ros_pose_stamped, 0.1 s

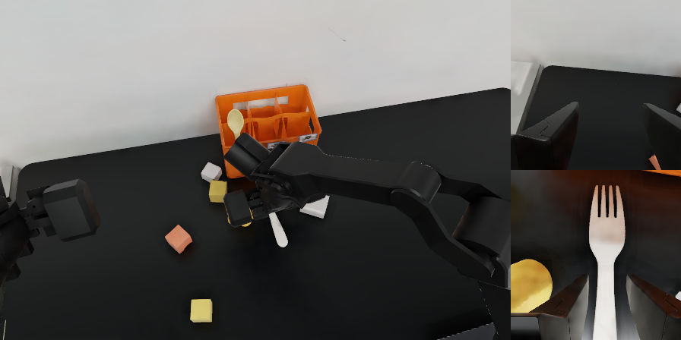R 389 -35 25, 26 2 -96, 7 -100 0, 26. L 351 301 307, 79 0 -61, 1 -100 1, 45. Camera 81 79 740, 48 -13 -87, -26 -97 0
right_pose: {position: {x: 0.3891, y: -0.0351, z: 0.0252}, orientation: {x: -0.990, y: -0.034, z: -0.133, w: 0.003}}
right_gripper: {position: 0.0257}
left_pose: {position: {x: 0.3510, y: 0.3013, z: 0.3071}, orientation: {x: 0.898, y: 0.009, z: 0.440, w: 0.003}}
left_gripper: {position: 0.0446}

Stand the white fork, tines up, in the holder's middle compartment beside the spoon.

right_pose: {position: {x: 0.3892, y: -0.0354, z: 0.0201}, orientation: {x: -0.990, y: -0.035, z: -0.133, w: 0.002}}
right_gripper: {position: 0.0256}
left_pose: {position: {x: 0.3510, y: 0.3013, z: 0.3071}, orientation: {x: 0.898, y: 0.009, z: 0.439, w: 0.003}}
left_gripper: {position: 0.0451}
